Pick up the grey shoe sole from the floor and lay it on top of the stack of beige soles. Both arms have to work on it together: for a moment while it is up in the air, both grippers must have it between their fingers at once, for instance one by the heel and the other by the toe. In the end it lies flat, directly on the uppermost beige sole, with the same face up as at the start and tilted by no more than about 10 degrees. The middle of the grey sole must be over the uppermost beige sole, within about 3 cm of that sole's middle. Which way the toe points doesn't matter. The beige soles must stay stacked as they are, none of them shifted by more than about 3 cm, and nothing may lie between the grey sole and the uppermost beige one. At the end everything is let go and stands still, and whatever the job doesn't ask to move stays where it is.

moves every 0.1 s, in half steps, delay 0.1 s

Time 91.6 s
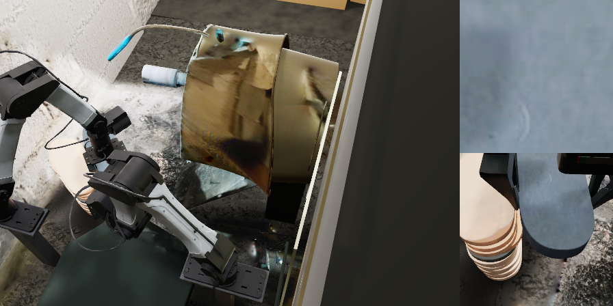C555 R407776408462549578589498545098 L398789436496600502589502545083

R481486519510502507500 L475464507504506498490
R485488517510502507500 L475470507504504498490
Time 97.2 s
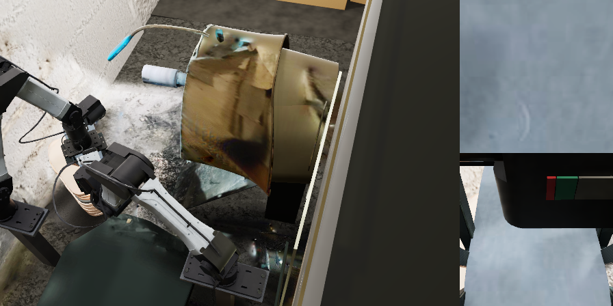C555 R386779431457539582589500546074 L382782439497600505589500545083

R464526496491500491490 L458502499
R475526494491502491490 L470502498
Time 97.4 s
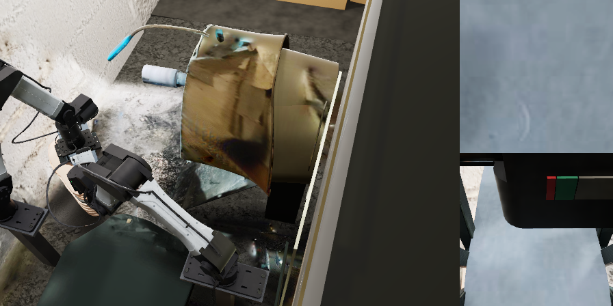C555 R381779432457539581589501547074 L378782439497600505589500545083

R492526494491502491525 L488502499
R503526492491502491525 L497502498
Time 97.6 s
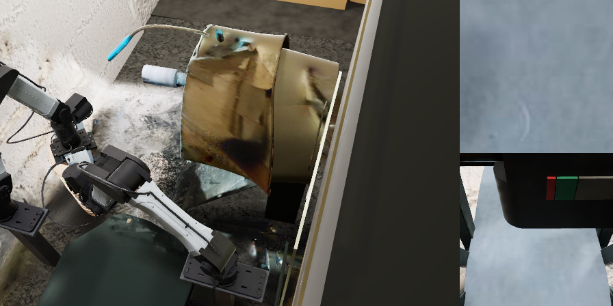C555 R379779432457539581589501546076 L376782439497600505589500545083

R509526491491500491522 L502502497
R506522492495500494500 L502502497
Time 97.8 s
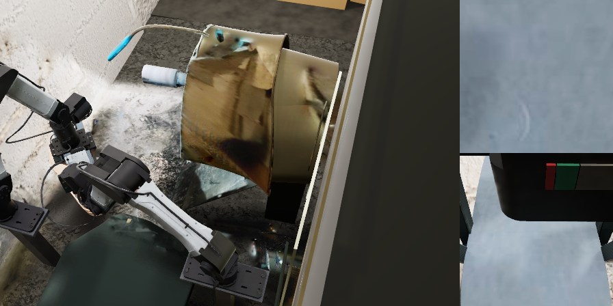C555 R380780432458541581589499546097 L376782439497600505590500544083

R505518494494500495500 L504502495
R505518494495500496500 L504502495
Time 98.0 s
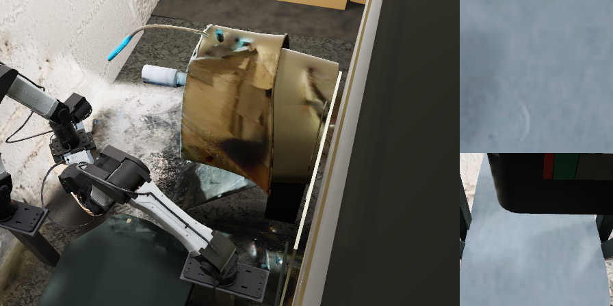C555 R380780432458541581589499546097 L376782439497600505590500543083

R509514484494500495500 L502502497
R514508473492498494500 L504502498
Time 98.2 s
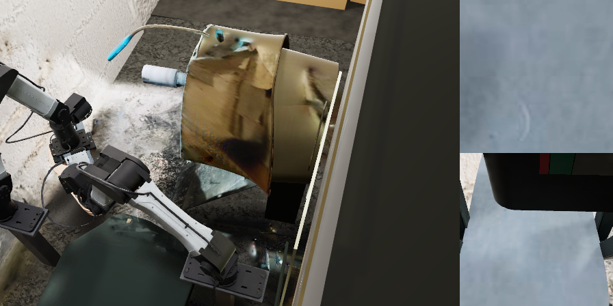C555 R380781432458542581589499546097 L376782439497600505590501543083

R529498457487494491500 L496510499
R541482443484492491500 L489520502498498499490
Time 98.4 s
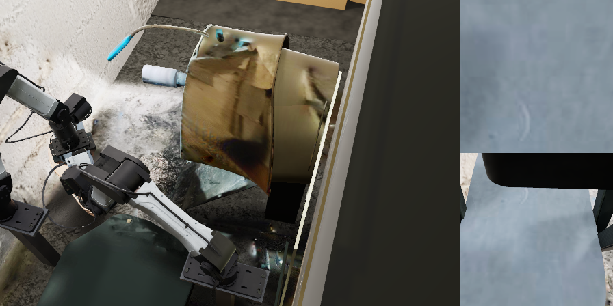C555 R383784429460546579588497547097 L376782439497600505590501543083

R538450444484490495500 L475542504498492499490
R531426451486488502500 L466564505498488499490
